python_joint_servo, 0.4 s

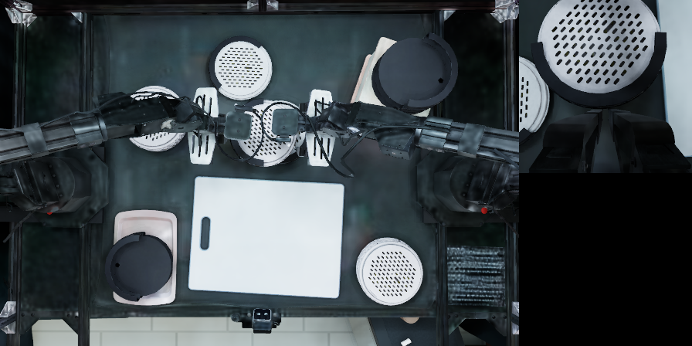R joints -20 3 30 9 35 -23, 114 -86 71, 1 37 -93, -100 4 0, 51. L joints 21 3 29 -16 36 36, 115 81 80, -3 -41 -91, -100 8 0, 4. Camera 2 -5 867, 3 1 -100, 0 -100 -1
right.servo_j([-0.342, 0.045, 0.529, 0.159, 0.618, -0.393])
right.gripper.move(0.051)
left.servo_j([0.374, 0.060, 0.498, -0.271, 0.634, 0.625])
left.gripper.move(0.004)

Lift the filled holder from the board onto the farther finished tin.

right.servo_j([-0.481, 0.171, 0.309, 0.273, 0.678, -0.606])
right.gripper.move(0.050)
left.servo_j([0.561, 0.092, 0.452, -0.387, 0.673, 0.864])
